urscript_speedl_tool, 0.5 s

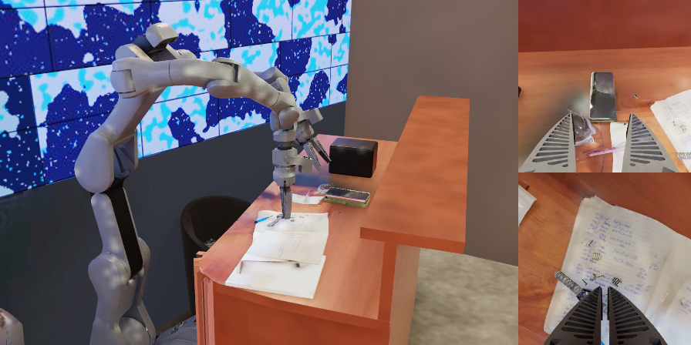R 96 807 1777, 3 99 -11, 24 -12 -96, 9. L 247 700 2018, 53 81 -25, -41 -1 -91, 95. Camera 837, 0 34 94, 100 0 0

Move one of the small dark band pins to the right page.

speedl(in_tool([-0.001, 0.001, 0.002, 0.00, 0.00, 0.00]), a=5) # right
rq_move(232) # right
speedl(in_tool([0.000, 0.000, 0.000, 0.00, 0.00, 0.00]), a=5) # left
rq_move(51) # left
